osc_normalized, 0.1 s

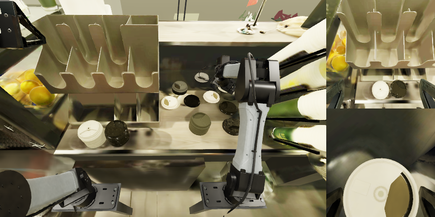R 564 -401 20, 45 -52 -73, -76 -65 0, 98. L 207 289 439, 79 0 -61, 1 -100 0, 98. Camera -74 -3 548, 66 -2 -75, -1 -100 1

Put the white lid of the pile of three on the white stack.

[-0.001, 0.001, -0.003, 0.000, 0.000, 0.000, -1.00, 0.000, 0.000, 0.000, 0.000, 0.000, 0.000, -1.00]
